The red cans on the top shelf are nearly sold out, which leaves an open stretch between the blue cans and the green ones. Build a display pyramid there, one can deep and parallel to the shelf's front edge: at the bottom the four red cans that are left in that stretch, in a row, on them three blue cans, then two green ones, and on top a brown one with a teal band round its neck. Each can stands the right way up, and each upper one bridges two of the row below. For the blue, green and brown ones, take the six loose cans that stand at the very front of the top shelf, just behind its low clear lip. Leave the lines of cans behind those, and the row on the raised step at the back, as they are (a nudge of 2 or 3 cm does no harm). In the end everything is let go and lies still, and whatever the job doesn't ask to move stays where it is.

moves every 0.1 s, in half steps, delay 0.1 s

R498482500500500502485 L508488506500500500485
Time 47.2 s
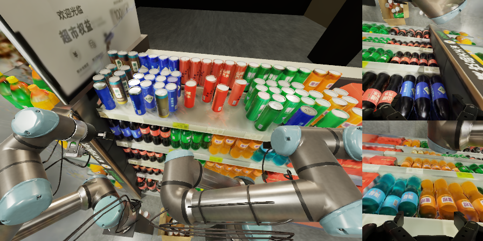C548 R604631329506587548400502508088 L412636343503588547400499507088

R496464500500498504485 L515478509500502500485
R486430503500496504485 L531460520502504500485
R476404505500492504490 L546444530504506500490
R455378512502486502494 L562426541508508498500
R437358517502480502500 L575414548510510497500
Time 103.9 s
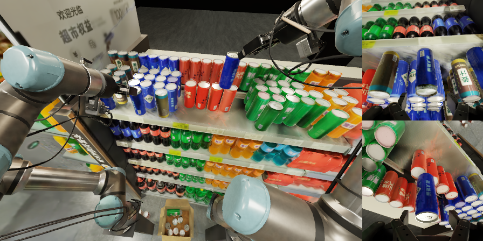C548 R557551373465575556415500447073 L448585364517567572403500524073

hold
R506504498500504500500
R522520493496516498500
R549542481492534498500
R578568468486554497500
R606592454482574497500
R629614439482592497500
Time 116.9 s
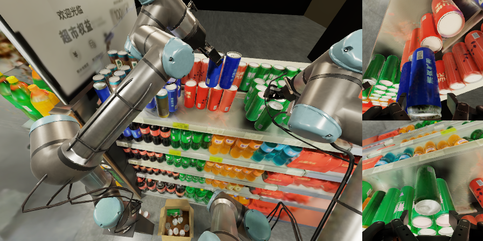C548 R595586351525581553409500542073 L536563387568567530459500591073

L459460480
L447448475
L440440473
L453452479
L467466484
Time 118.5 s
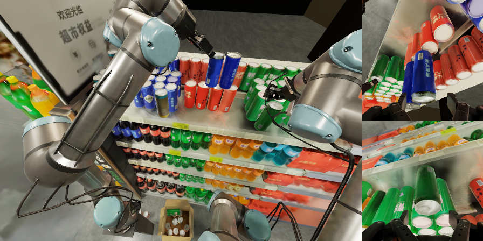C548 R595586351525581553409500542073 L527554383568567530459500591073

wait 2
L482502509500496502500
L428514534498484504500
L345530562494466508500
L248552586491446511500
L276546572493452510500
L209564568489438513500
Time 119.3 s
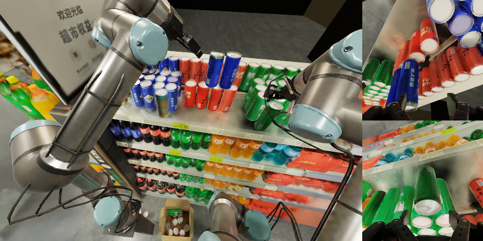C548 R595586351525581553409500542073 L512557390562569537449501586073

L278550544492452508500
L211570532489438511500
L277554518490452509500
L211576497487438511500
L277560492490452509500
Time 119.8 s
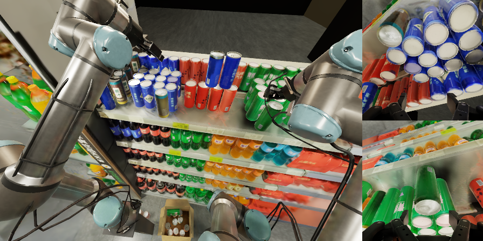C548 R595586351525581553409500542073 L473566397546574549426501568073

L226580467487438511500
L292562467490454507500
L254578441486444509500
L247586419486440507500
L298570431488450507500
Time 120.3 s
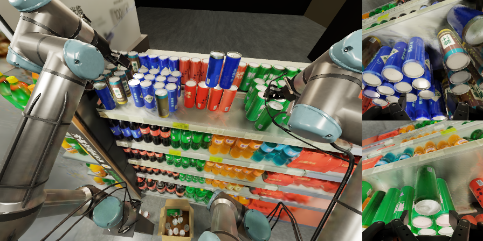C548 R595586351525581553409500542073 L433577392526580555409501542073

L314570422488452505500
L360554433490462505500
L403540451494474502500
L440524467496484502500
L467514482498492502500
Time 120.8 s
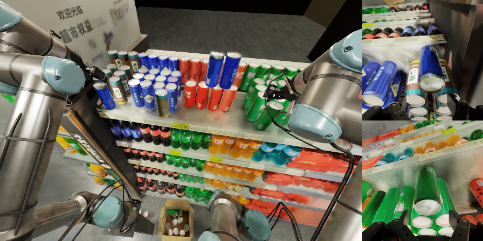C548 R595586351525581553409500542073 L410586383513583555403500522073

L483508491
L492504496
L496502498
hold
hold
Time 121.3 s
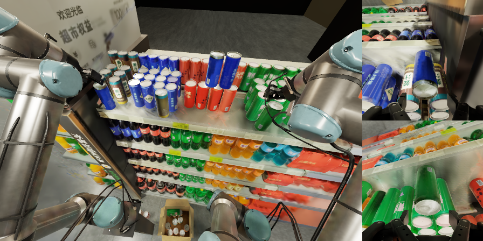C548 R595586351525581553409500542073 L408587382511583555402500521073

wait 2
L502506504504498498500
L502512506510498497500
L505522512518496495500
L505528514522496495500
L507534516526496495500
L507536518526496495500
